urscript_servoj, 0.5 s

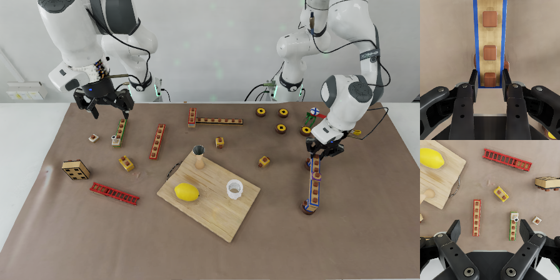R joints 3 -1 4 -95 -1 93 9, 549 -337 340, 0 -1 -100, -2 -100 1, 87. L joints 9 2 -15 -130 0 133 14, 527 385 78, 1 -1 -100, -29 -96 0, 31. Camera 1043 -50 897, -59 1 -81, 1 100 1
servoj([0.0505, -0.0249, 0.0683, -1.6498, -0.0088, 1.6311, 0.1576]) # right
rq_move(2) # right
servoj([0.1538, 0.0415, -0.2607, -2.2626, -0.0055, 2.3241, 0.2449]) # left
rq_move(164) # left

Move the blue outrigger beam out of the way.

servoj([0.1535, 0.0374, -0.2597, -2.2609, -0.0055, 2.3176, 0.2476]) # left
rq_move(112) # left
